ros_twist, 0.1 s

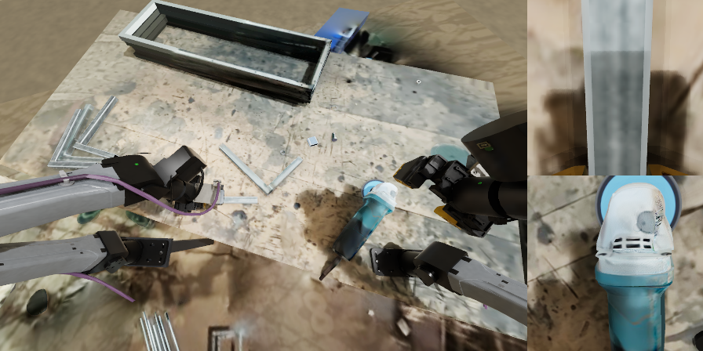R 154 -320 197, 26 -2 -97, -63 -76 -16, 92. L 162 207 21, 0 -16 -99, -100 -4 0, 19. Camera 65 -4 549, 33 4 -94, 3 -100 -3

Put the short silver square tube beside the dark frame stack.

right_twist: {linear: {x: 0.000, y: 0.000, z: 0.000}, angular: {x: 0.00, y: 0.00, z: 0.00}}
right_gripper: {position: 0.093}
left_twist: {linear: {x: 0.012, y: -0.010, z: 0.084}, angular: {x: -0.02, y: -0.02, z: 0.00}}
left_gripper: {position: 0.000}
